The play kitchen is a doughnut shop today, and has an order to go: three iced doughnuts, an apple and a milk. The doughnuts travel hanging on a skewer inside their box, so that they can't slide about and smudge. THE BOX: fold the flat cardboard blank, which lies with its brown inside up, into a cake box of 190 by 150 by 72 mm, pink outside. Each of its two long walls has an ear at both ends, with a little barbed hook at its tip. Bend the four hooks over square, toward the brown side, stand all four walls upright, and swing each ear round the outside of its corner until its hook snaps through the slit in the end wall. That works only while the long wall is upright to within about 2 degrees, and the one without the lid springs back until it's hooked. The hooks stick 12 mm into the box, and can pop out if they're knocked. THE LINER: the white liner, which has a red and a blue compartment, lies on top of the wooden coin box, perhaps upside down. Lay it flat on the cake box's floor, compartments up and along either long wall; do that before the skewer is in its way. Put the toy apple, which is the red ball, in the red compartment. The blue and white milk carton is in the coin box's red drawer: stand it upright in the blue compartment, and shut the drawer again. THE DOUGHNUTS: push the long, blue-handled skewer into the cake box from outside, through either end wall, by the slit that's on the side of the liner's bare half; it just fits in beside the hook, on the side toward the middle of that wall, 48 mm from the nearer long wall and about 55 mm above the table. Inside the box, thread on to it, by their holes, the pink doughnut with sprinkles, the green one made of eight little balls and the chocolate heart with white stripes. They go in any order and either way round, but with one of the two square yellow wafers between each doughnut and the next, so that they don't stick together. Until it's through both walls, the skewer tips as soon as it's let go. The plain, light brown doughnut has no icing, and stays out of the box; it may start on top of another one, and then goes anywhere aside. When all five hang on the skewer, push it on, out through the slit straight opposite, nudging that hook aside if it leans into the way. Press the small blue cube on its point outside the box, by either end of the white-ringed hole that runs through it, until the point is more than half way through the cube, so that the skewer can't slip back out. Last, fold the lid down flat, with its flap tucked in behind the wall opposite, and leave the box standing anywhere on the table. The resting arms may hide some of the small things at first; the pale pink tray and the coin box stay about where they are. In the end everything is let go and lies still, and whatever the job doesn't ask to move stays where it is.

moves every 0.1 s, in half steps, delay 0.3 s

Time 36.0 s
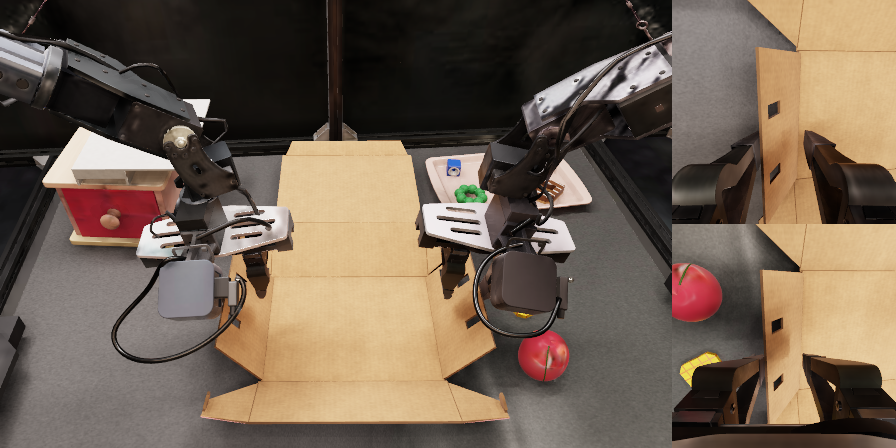C543 R534620348488599499599512499032 L475620348513599499599487501032

R474492496502500492500 L528490496501500506500
R474492496502500492500 L528490495501500506500
R477494494 L522494495
R483496494 L520494495
R485498494 L518494494
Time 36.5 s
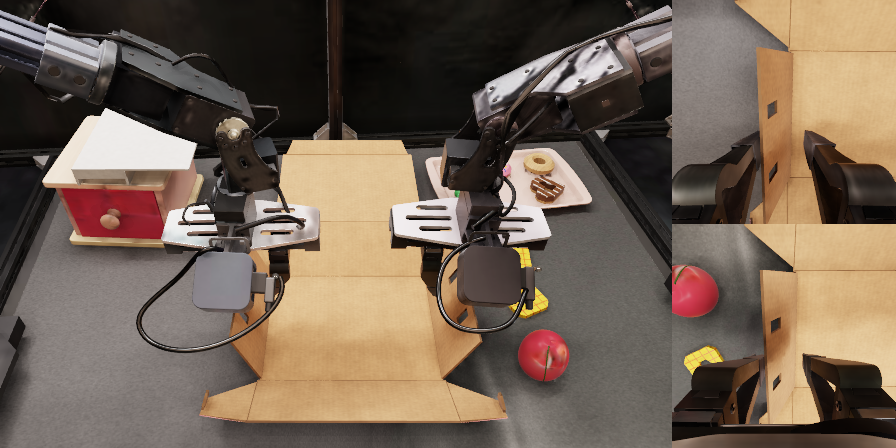C543 R531618348500600500600500499032 L478618349500600499600500501032

R483496494 L516494494
R485496494 L516496494
R485496494 L516496494
R488498497 L514496495
R493500496 L509498498
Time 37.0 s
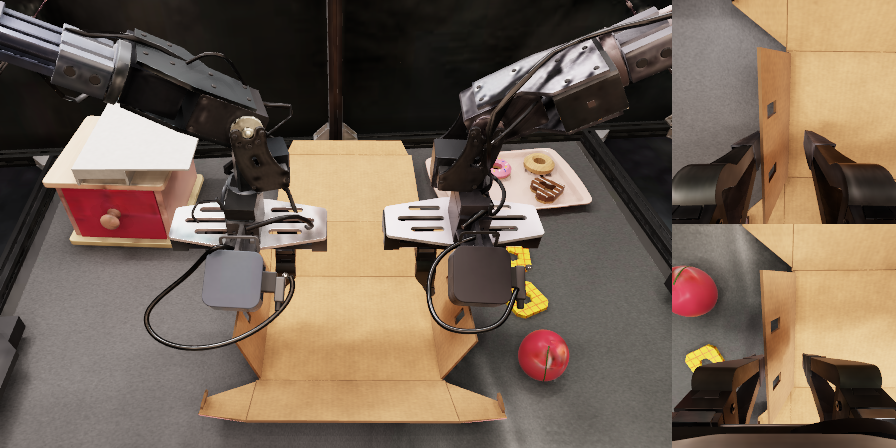C543 R530618348502600500600498499032 L478618348498600499600502501032

R494500499 L506498499
hold
hold
hold
hold
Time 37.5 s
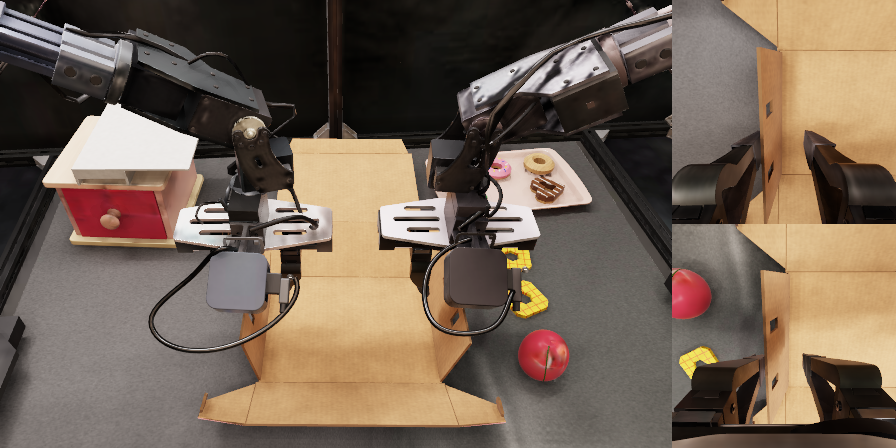C543 R528618348501600500600499500032 L480618348500600499600500500032

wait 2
R498498500499500498468 L496498499502500500467
R495496497499500498468 L494496499501502502467
R495494497500500498481 L492494498501502502480
R495494495 L490492498
R505496481 L500492482
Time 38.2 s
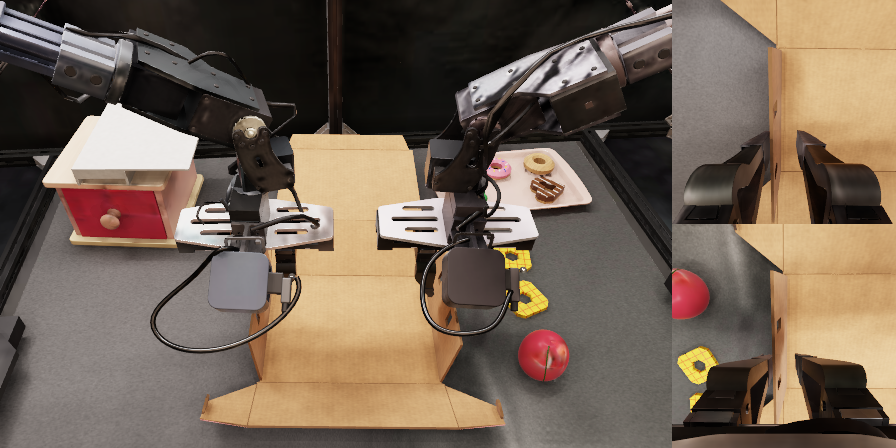C543 R528617348501600500600499500010 L480617348500600499600500500011

R512496468500496500500 L509494463500496500500
R520496460 L516494450
R524496461500494500498 L520494453500496498498
R519494472 L516494467
R518496478 L514496475500498498498
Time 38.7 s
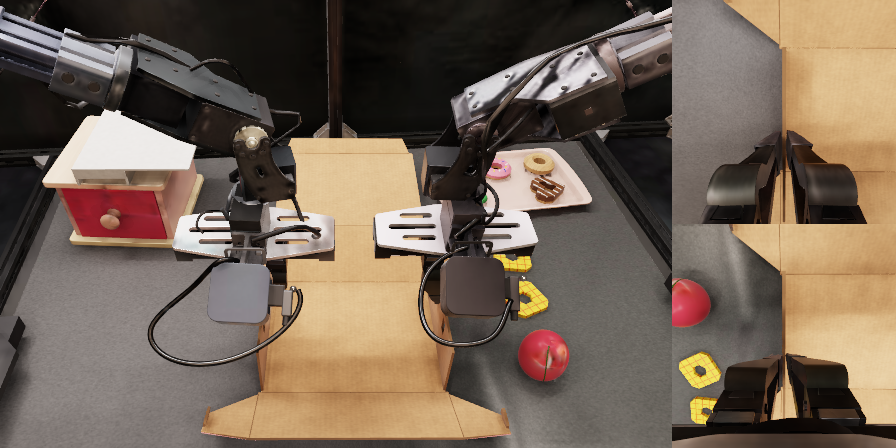C543 R528617344502600500600498501003 L481617344498600500600502501003

R517496482500498500498 L513494479
R515496481 L513496479500498498498
R516496485498498500498 L513496482
R513496489 L510496486500498500498
R512496493 L508494494
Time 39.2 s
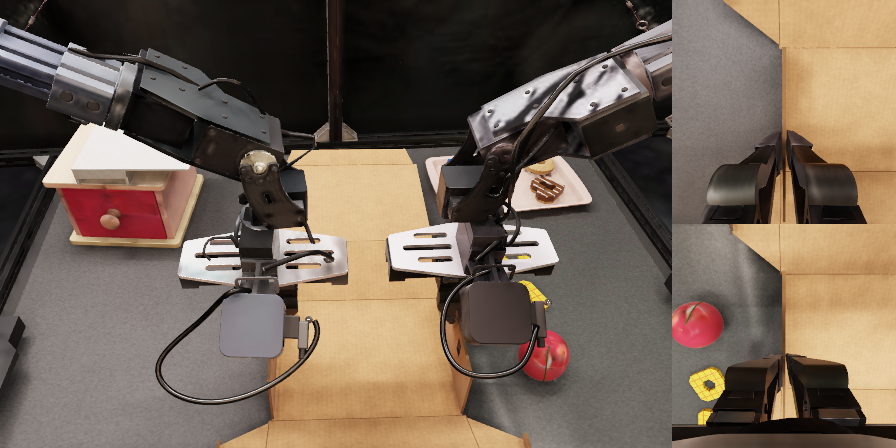C543 R530617338502600501600498504003 L483617336499600500600501504003

R512498495 L508496494
R510498492500500502498 L506498493
R511498490 L506500491
R511500490 L506502491
R510500494 L506502493
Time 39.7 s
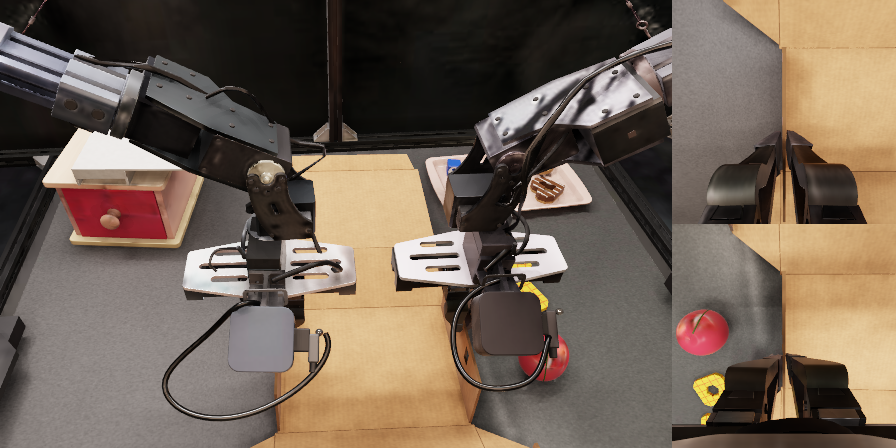C543 R531617336502600500600498505003 L485617333498600499600502505003

R509500496 L505500497
R506500499 L504498499
R509500498 L504498501
R506500499 L504498501
R508500500 L504498501
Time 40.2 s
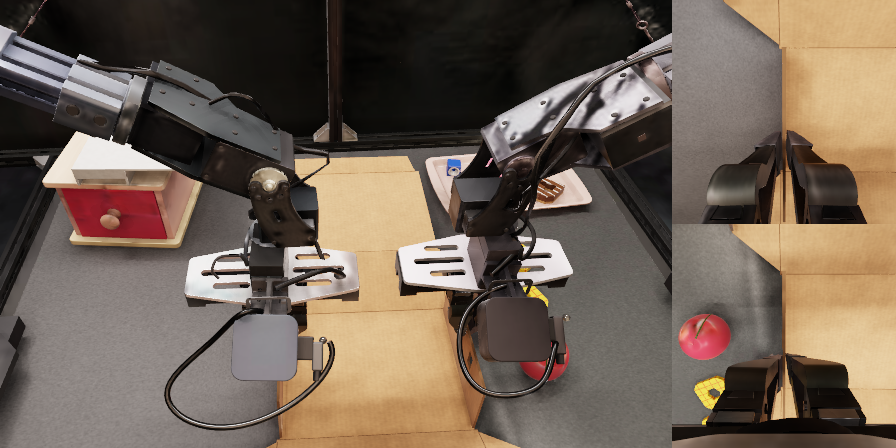C543 R532617335502600500600498506003 L485618332498600499600502506003

R506500499
R504500501
hold
hold
hold
L500500502500498500530
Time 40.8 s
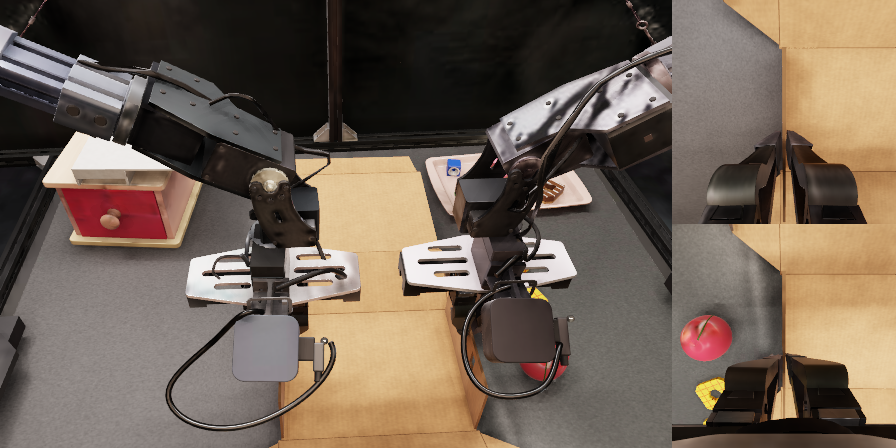C543 R533617334501600500600499506003 L486617332498600499600502505003

L500500502500498500530
L496500501500500500522
L490502500
L490502500
L489502501
L492502500
L494480501
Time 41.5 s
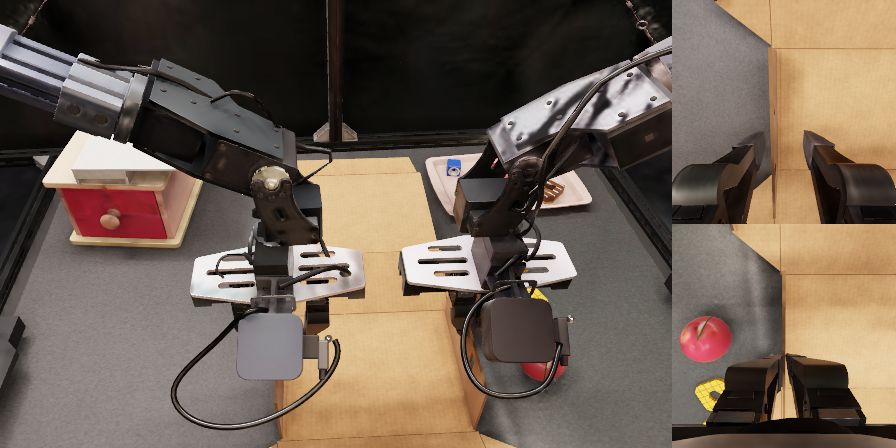C543 R532617334501600500600499505003 L487617332501600500600499505031

L496456501
L501448486499486494500
L511448474500474484500
L513462462501468478500
L510476459501466478500
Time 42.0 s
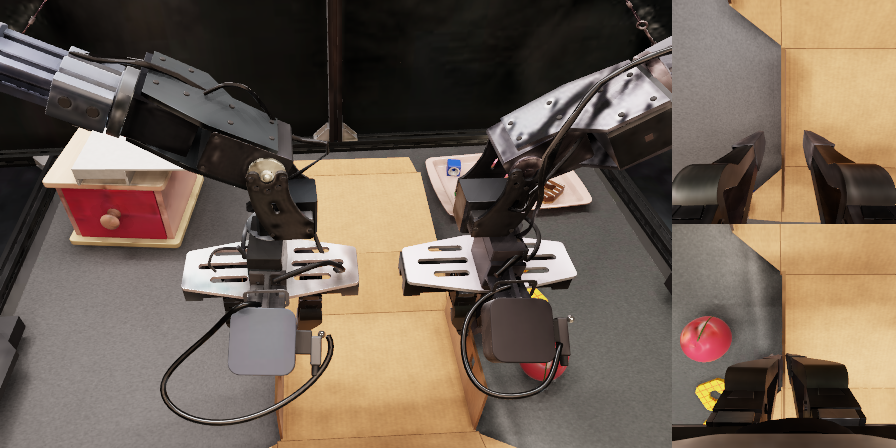C543 R533617334501600500600499505003 L485614332498600499600502507031

L506488460499466477500
L506494460499466477500
L507498463501466478500
L506498460501466478500
L508500461501468478500
